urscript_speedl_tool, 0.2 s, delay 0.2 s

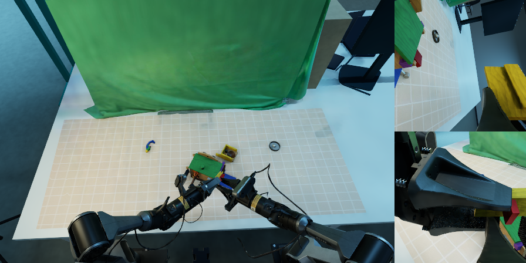R 73 840 335, -77 28 57, 61 8 79, 26. L 47 831 338, 79 15 60, 25 -97 -9, 33. Camera 1027, -2 83 56, 100 2 0

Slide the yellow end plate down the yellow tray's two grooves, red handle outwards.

speedl(in_tool([-0.001, 0.000, 0.002, 0.00, 0.00, 0.00]), a=5) # right
rq_move(189) # right
speedl(in_tool([0.000, 0.000, 0.000, 0.00, 0.00, 0.00]), a=5) # left
rq_move(255) # left
